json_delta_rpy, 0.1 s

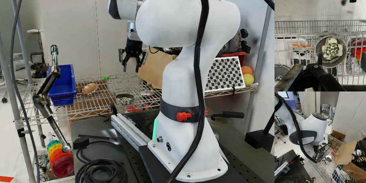R 485 29 182, -8 17 -98, -7 98 18, 59. Camera -478 254 467, 90 -24 -37, -26 -97 -1

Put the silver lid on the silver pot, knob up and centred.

{"arm": {"position": {"x": 8.1, "y": -8.8, "z": -8.3}, "rotation": {"roll": -0.6, "pitch": -0.3, "yaw": 0.3}, "grip": 0.65}}
